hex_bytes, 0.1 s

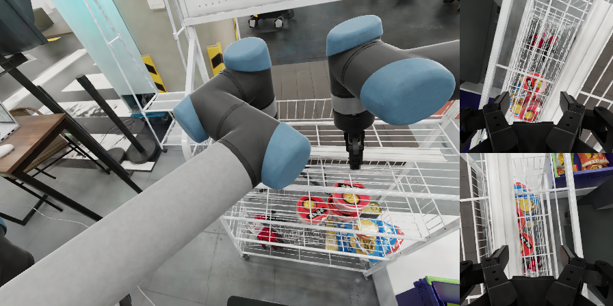R 237 430 314, 23 97 -11, -30 -4 -95, 66. L 29 434 349, 10 99 4, -16 -2 99, 66. Camera 1400, -14 75 64, 98 19 0

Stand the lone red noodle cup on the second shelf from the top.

81483F8027E67C58214D780F7B67FD7E87F87864B9
